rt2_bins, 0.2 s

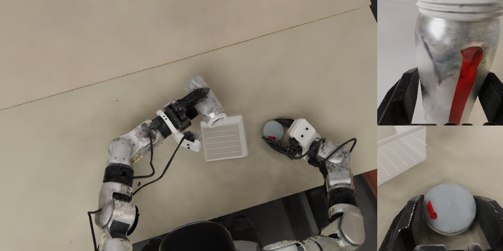R 290 -250 10, 66 61 -43, 67 -74 -2, 50. L 378 -104 124, 39 -92 -1, -11 -4 -99, 50. Camera 55 17 1228, 24 -6 -97, -25 -97 0

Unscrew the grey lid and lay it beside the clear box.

0 128 128 128 128 128 128 230 128 128 128 128 128 128 231
